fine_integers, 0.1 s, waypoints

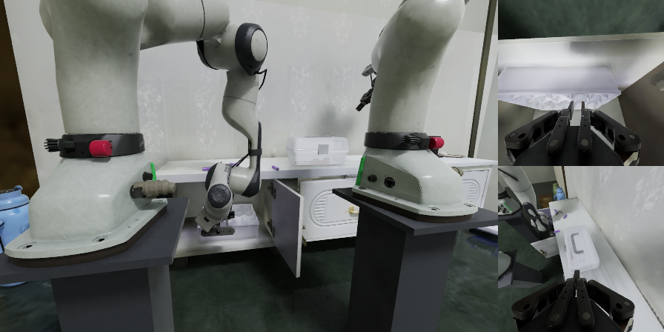R 427 -552 588, 19 59 -79, 95 -31 0, 0. L 441 99 96, 81 1 -59, 1 100 3, 20. Camera -405 121 498, 96 -19 -19, -19 -98 0
42732,-55181,58807,-21465,-15611,-7452,11,44086,9929,9622,237,22055,250,1993

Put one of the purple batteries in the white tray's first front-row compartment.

42683,-55105,58793,-21493,-15629,-7359,0,38090,5616,15091,21,22589,1275,2016
